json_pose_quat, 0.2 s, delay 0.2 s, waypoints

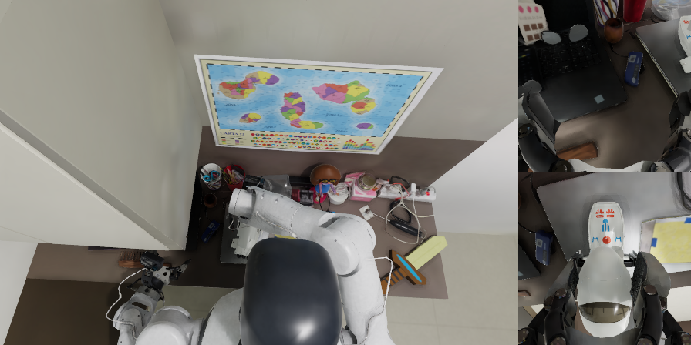R 393 71 170, 19 -3 -98, -17 -98 0, 61. L 247 342 139, 92 -28 -29, -29 -96 0, 120. Camera 68 41 1277, 41 1 -91, 6 -100 1
{"right": {"position": [0.393, 0.071, 0.170], "rotation": [0.007, 0.992, -0.087, 0.094], "gripper": 0.061}, "left": {"position": [0.247, 0.342, 0.139], "rotation": [0.088, 0.796, -0.116, 0.588], "gripper": 0.120}}

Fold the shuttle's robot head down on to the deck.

{"right": {"position": [0.423, 0.063, 0.130], "rotation": [0.010, 0.989, -0.093, 0.113], "gripper": 0.020}}
